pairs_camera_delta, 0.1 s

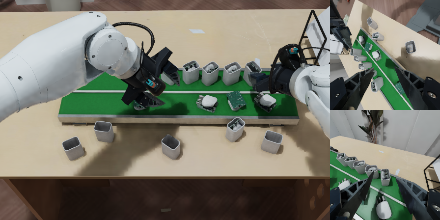R 243 -107 973, -30 -28 91, 92 -33 21, 54. L 5 -45 905, 52 34 79, -65 75 10, 50. Camera 869, -2 -57 -82

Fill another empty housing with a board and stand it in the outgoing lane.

R: position x=+1 y=+34 z=-11 rotation rx=-1.1 ry=+2.6 rz=+3.8 grip=+1 | L: position x=-9 y=+2 z=+7 rotation rx=+2.4 ry=-1.3 rz=+5.4 grip=+1
